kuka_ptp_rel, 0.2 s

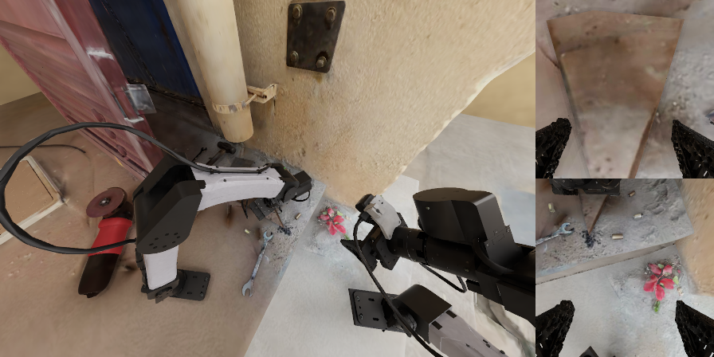R joints 30 40 43 -57 -10 -14, 159 -189 466, 41 44 -80, 73 -68 0, 93. L joints -52 121 86 -60 -25 -100, 286 67 328, 29 32 -90, 73 -69 -1, 94. Camera 24 6 865, 58 10 -81, 10 -99 -5

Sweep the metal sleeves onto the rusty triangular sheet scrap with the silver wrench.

R: GRIP(94.0)
L: PTP_REL {A1 -1.21, A2 -3.10, A3 4.40, A4 -7.82, A5 0.16, A6 -0.04}
L: GRIP(93.7)
